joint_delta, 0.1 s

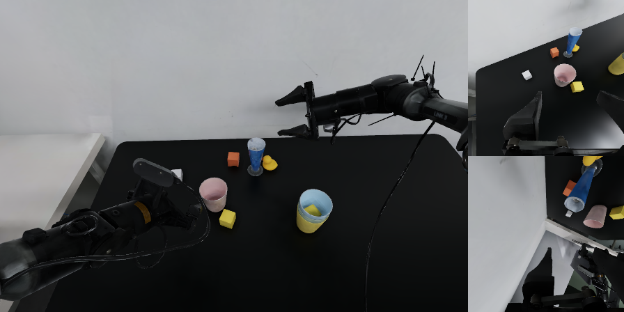R joints 5 123 -96 73 66 44, 476 -75 243, 20 89 -40, -90 0 -44, 71. L joints -22 76 -26 14 -3 -11, 297 170 172, 66 -30 -69, -45 -89 -4, 100. Camera 20 33 629, 66 2 -75, -1 -100 -4

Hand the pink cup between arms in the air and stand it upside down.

R482456542512507418508 L493608457520440487500
